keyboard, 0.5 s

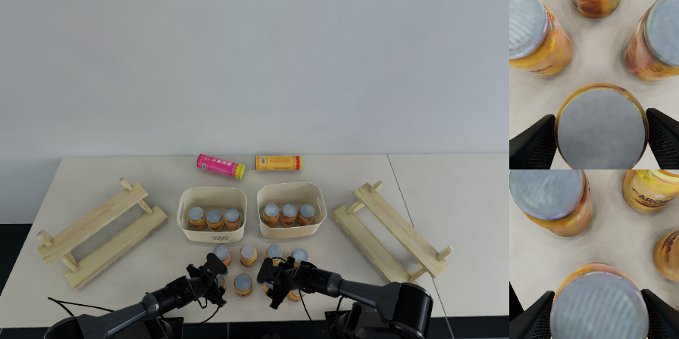R 78 988 219, -33 94 13, 41 1 91, 63. L -118 987 220, 27 92 28, 72 1 -70, 63. Camera 1085, 1 82 57, 100 -1 0

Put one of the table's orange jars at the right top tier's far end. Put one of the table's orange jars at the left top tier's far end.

R> w1 x41 L> d1 x41
